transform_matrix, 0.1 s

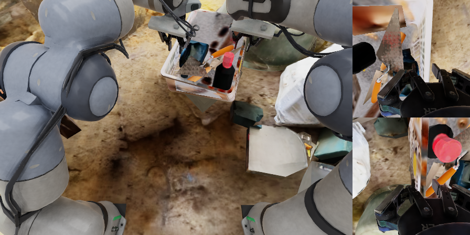R 636 -241 153, 2 0 -100, 32 95 1, 46. L 642 30 141, -6 2 -100, 35 94 0, 45. Camera 2 3 769, 45 3 -89, 1 -100 -3
right matrix: -0.949 0.316 0.017 0.636 0.316 0.949 0.001 -0.241 -0.016 0.006 -1.000 0.153; gripper: 0.046
left matrix: -0.934 0.352 -0.058 0.642 0.351 0.936 0.021 0.030 0.062 -0.001 -0.998 0.141; gripper: 0.045

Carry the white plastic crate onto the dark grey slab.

right matrix: -0.951 0.308 0.004 0.629 0.308 0.951 0.000 -0.245 -0.004 0.001 -1.000 0.175
left matrix: -0.934 0.351 -0.068 0.636 0.350 0.936 0.027 0.035 0.073 0.001 -0.997 0.165; gripper: 0.046
